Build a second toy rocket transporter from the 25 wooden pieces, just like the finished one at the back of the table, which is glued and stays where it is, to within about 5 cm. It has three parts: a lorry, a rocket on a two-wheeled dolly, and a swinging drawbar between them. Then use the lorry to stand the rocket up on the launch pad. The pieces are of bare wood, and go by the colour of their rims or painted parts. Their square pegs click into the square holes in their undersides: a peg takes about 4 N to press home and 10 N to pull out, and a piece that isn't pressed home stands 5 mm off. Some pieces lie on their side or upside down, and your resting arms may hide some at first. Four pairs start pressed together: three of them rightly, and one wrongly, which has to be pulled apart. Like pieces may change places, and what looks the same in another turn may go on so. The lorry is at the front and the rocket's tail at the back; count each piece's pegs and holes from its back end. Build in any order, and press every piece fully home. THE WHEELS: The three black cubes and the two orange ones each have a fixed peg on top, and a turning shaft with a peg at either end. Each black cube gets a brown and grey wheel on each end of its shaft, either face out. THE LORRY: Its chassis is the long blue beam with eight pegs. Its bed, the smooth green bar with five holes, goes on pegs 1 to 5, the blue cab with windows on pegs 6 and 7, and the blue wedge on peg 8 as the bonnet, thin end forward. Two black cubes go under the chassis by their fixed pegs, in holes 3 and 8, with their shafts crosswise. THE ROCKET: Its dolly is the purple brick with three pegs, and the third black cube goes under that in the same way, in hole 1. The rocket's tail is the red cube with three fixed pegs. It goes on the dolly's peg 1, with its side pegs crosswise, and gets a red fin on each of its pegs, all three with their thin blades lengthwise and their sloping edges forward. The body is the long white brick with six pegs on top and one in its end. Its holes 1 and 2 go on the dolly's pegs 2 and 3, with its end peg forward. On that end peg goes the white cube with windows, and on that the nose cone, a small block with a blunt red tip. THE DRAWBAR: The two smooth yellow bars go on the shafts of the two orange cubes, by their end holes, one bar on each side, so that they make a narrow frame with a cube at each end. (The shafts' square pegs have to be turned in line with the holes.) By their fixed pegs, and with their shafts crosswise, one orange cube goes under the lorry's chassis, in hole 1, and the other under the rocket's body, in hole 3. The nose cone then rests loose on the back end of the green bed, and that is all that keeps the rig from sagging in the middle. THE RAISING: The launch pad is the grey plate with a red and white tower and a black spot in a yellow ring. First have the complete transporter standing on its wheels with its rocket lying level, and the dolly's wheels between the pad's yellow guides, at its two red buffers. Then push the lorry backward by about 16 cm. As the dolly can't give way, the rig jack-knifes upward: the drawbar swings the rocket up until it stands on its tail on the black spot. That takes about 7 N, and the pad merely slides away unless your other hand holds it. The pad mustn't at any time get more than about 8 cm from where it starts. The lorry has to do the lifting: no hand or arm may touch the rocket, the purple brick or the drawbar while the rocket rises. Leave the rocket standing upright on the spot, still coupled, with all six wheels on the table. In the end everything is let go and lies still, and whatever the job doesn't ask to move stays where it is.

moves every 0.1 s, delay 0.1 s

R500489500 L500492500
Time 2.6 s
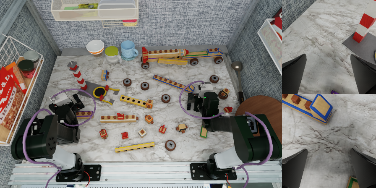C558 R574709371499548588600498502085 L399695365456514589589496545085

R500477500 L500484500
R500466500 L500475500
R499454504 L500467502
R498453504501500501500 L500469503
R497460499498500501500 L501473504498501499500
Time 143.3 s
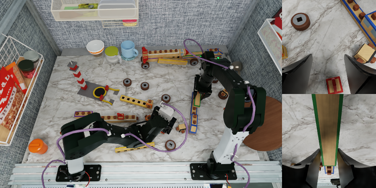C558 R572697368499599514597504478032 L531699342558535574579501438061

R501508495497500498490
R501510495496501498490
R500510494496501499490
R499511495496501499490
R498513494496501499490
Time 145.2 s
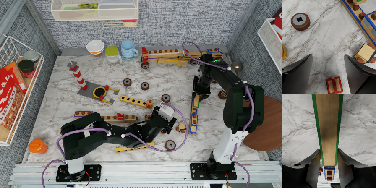C558 R572702368499599514597504478032 L531699342558535574579501438061

R500500494497501499490
R501499495
R501499495
R501499496
R501499496
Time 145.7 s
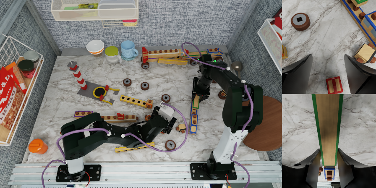C558 R572703367500599513597503478032 L531699342558535574579501438061

R501499497
R501499497
R501499497
R501499497
R501499497
R501499497
R501499497
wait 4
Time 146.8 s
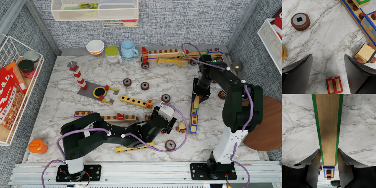C558 R572703366500599511597502477032 L531699342558535574579501438061

hold
R500499502
R500499502
R500499502
R500499502
R498500499
R497502497501500499490
R496503496
R497505495
R498506495502500500490
R500505498503500500490
R500503500504500500490
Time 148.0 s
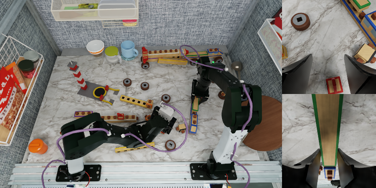C558 R571705364501600509597501477032 L531699342558535574579501438061

R500500503504500500490
R499498503504500500490
R499497502504500500490
R500497502504500500490
R500497502504500500490
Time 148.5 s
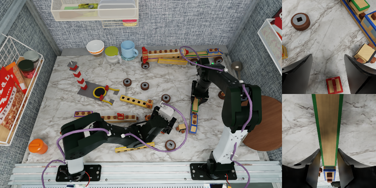C558 R571706364501600509597501477032 L531699342558535574579501438061

R500497501503500500490
R500497501503500500490
R500497500503500500490
R500497500503500500490
R500497500503500500490
R500497501503500500490
R500497500503500500490
R500496500
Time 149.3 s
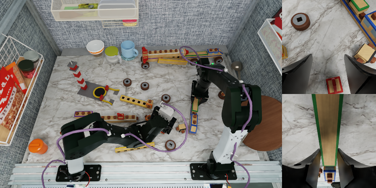C558 R571706365501600510597501477032 L531699342558535574579501438061

R499496500
R499496500
R499496500
R500496500
R500496500
R500496500
R499496501
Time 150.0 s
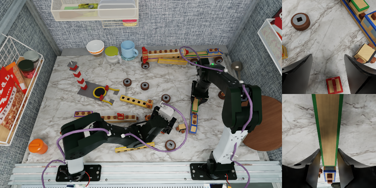C558 R571706364502599510597501477032 L531699342558535574579501438061

R500496501
R500496501
R500497501
R500497501
R500497501
R500497502
R500497502
R500497502
R499497501
R500497501
R500497501
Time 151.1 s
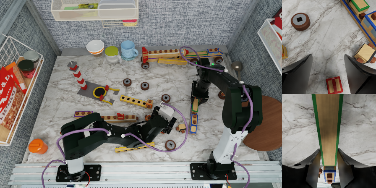C558 R571706364502599511597501477032 L531699342558535574579501438061

R500497501
R500498501
R500498501
R500497501
R500497502
R500497501
R500497502
R500497502
R500497502
R500497502
R500497502
R500497502
R500497502
R500497502
R500497501
R500498501
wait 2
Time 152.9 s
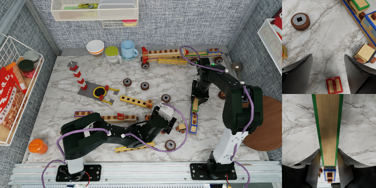C558 R571705364501599512597501477032 L531699342558535574579501438061

hold
hold
hold
R500500501
hold
hold
hold
hold
hold
R500501502
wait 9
R500506498498499500490
R500511497496499500490
R500513497496499500490
R500514496495499500490
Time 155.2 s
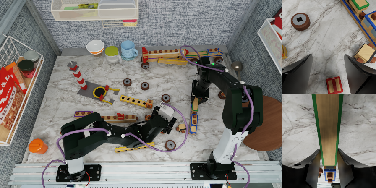C558 R571705365501599512597501477032 L531699342558535574579501438061

R500514495496500500490
R501516493495500500490
R501520491494500500490
R501524490493500500490
R501528488492500500490
R501531486491500499490
R502535484491500499490
R502539482490500499490
R502542481489500499490
R502546479488500499490
R502546479488500499490
R502546479488500499490
R502546479488500499490
R502546479488500499490
R502539482490500499490
R501531486492500500490
R501524490495500500490
R501517493497500500490
R500511497499500500490
R500504501501500501490
R500504500
R500504500
R499504500
R499504500
R499504500
R500504500
R500504500
R500504500
R500504500
R500504500
R500504500
R499504500
R499504500
R499504500
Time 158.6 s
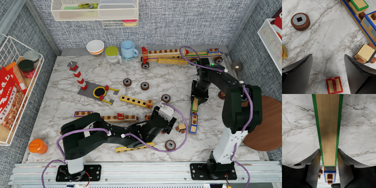C558 R571706365501599512597501477032 L531699342558535574579501438061

R500504500
R500504500
R500491500
R499477500
R499467500
R499456499
R494461499
R489471495
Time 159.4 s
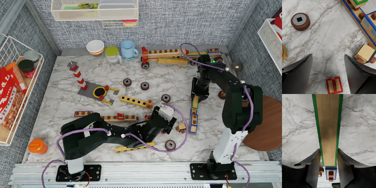C558 R571701368501599514597502477032 L531699342558535574579501438061

R491480491497500500490
R492485489496500500490
R497491490497501500490
R501495491497502500490
R502499492497502500490
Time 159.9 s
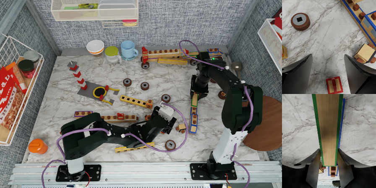C558 R569699368501599515598502478032 L531699342558535574579501438061

R502502492497502500490
R503504491497501500490
R503505491497501500490
R503505492497501500490
R504505492497501500490
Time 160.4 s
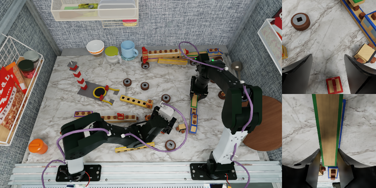C558 R569701368501599515598502478032 L531699342558535574579501438061

R504503493497501500490
R504501492496501500490
R503499492496501500490
R503498492496501500490
R503498491496501500490
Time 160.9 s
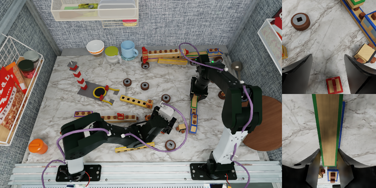C558 R569703368501599516597503478032 L531699342558535574579501438061

R503498491496501500490
R502499491496501500490
R502498490495501500490
R502498490495501500490
R502498490495501500490
R502498490495501500490
R502498490495501500490
R502498490495501500490
R502498490495501500490
R502498491496500500490
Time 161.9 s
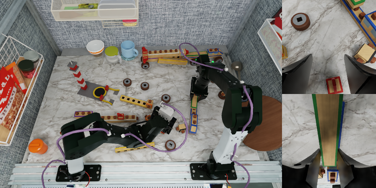C558 R570703368501599515597503478032 L531699342558535574579501438061

R501498495
R500498498
R500498500
R500498501
R500498501
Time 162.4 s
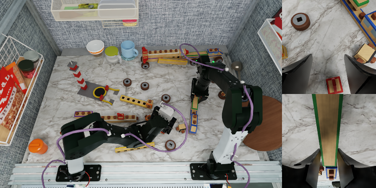C558 R570703366501599512597502477032 L531699342558535574579501438061

R500498501
R500498501
R500498501
R500498501
R500498501
R500498501
R498491501 L506496510503501500500
R495485501 L513492521507503499500
R496487502 L520488531511505498500
R497491503 L525484539513506497500
R499496502 L520485530511505497500
R500501502 L521482526511506496500
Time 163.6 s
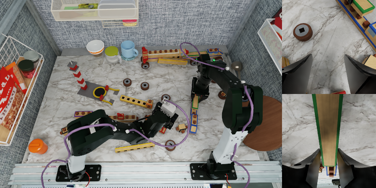C558 R570701366501599511597502477032 L535699350559530575577505437061

R500504502 L521482522511506496500
R500506502 L521483522511506497500
R500506502 L517487522510505497500
R500506501 L514489519509504498500
R500506501 L514489516509504498500
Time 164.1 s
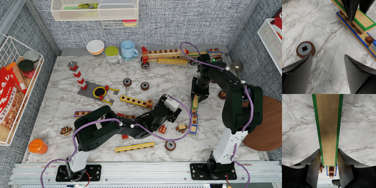C558 R570701366501599512597502477032 L540696357563522575575510434061

R500506500 L513490514508503498500
R500505500 L511494511506503498500
R500505500 L508498508505502498500
R500505500 L506501507504502498500
R500505500 L506502507503502498500
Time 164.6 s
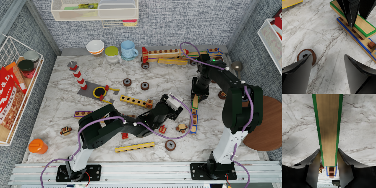C558 R570701366501599512597502477032 L542696360564518575574513434061

R500505500 L505500506503502498500
R500504500 L505498506503501498500
R500503500 L505495505503501497500
L504495505502501498500
L504495505502501498500
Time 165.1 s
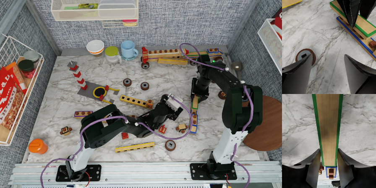C558 R570702366501599512597502478032 L542697360565517574573514433061

L504496505
L504496505
L504496504
L504496505
L504496505
L504496505
L504496505
L504496505
L504496504
L503497503
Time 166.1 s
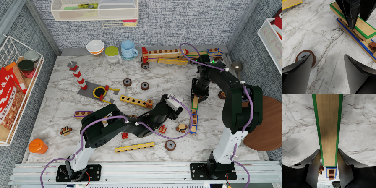C558 R570702366501599512597502478032 L543697361565516574573513433061

L502498501
L502498501
L502498501
L502499501
L502499501
L502499501
L502499501
L502499501
L501499501
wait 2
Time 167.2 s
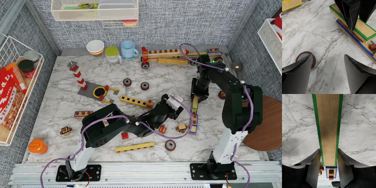C558 R570702366501599512597502478032 L543696361565515574573513433061

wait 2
R500499496
R500499493500501499490
R500499490
R500496491502501499490
R500495495503501499490
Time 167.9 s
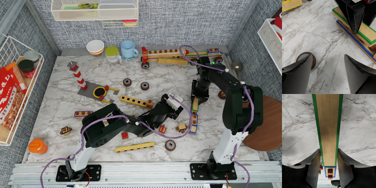C558 R570703363501599510597501478032 L543696362566515574573513433061

R500498500504501499490
R500503503503501499490
R500506504
R500506504
R500505505
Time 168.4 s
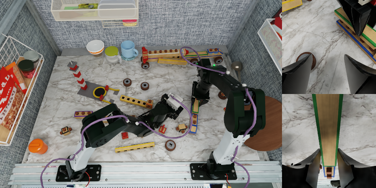C558 R570704361501599512597502478032 L543696362566515574573513433061

R500504504
R500503504
R500503503
R500502503
R500502502
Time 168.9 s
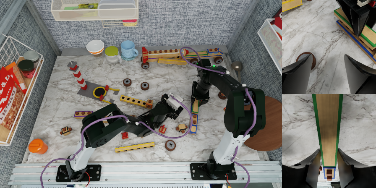C558 R570704362501599513597502478032 L543696362566515574573513433061

R500502502
R500502502
R500502502
R500502502
R500502502
R500502502
R500502501
R500502501
R500502500
R500502500
R499502500
R499502499
R499502500
R499502499
R499502500
R499502499
R499502499
R499502499
R500502499
R499502499
R499502500
R499502500
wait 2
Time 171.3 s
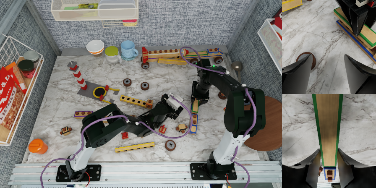C558 R570704363502599514597501477032 L543696362566515574573513433061

hold
hold
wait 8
R500505499499500500490
R501510498497500500490
R501512497496500500490
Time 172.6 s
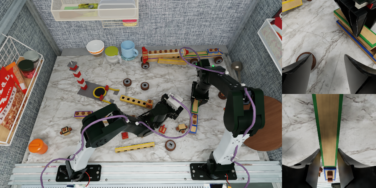C558 R570705363502599513597501477032 L543696362566515574573513433061

R501512496496500500490
R501513494495500500490
R501517492495500500490
R501520490494500500490
R501524489493500500490
R501528487492500500490
R501531485491500499490
R502535483490500499490
R502539481489500499490
R502542479488500499490
R502546478487500499490
R502546478487500499490
R502544478488500499490
R502543478488500499490
R502542479489500499490
R501535484491500499490
R501528488494500500490
R501522491495500500490
R500518493497499500490
R500511497499499500490
R499504501501499500490
R500505501
R500505501
R500505501
R499505500
R499505501
R500505500
R500505500
R499505501
R500505500
R500505500
R500505500
R499505500
R499505500
R499491500
R500477500500500500490
R500467500
R500456500
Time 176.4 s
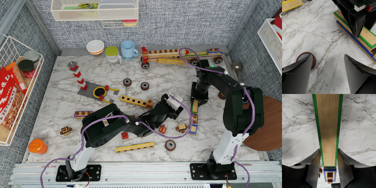C558 R570705363502599512597501477032 L543696362566515574573513433061

R507463504
R514473503
R514482500
R512486499
R508489498
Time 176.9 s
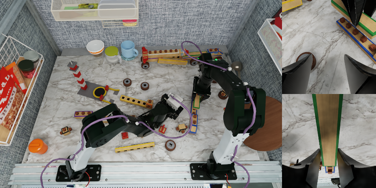C558 R572698365502599513597501476032 L543696362566515574573513433061

R504494499
R502499499
R500503499
R500506499
R500509499
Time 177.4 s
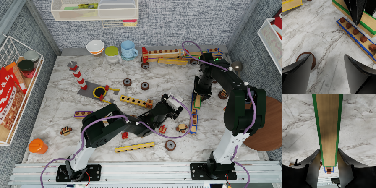C558 R572698365502599513597501476032 L543696362566515574573513433061

R499510498
R498510498
R498509498
R498507498
R499504499
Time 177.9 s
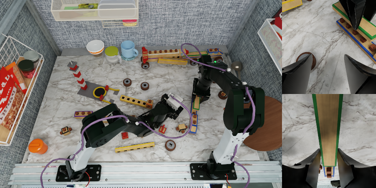C558 R572701365502599513597501477032 L543696362566515574573513433061

R499502498
R499501498
R499501497
R500500497
R500500497
